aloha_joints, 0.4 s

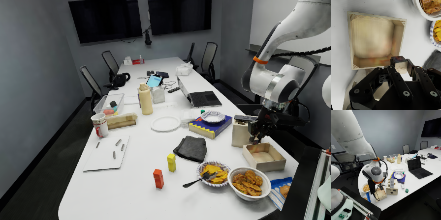R joints -77 16 47 -159 65 175 -60, 313 -175 118, 25 19 -95, 59 75 30, 32. Camera 109 562 630, 66 -62 -43, -72 -69 -10
[-1.342, 0.285, 0.816, -2.777, 1.135, 3.050, -1.050, 0.36]

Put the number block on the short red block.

[-1.118, 0.108, 0.903, -2.808, 0.970, 2.951, -0.757, 0.00]
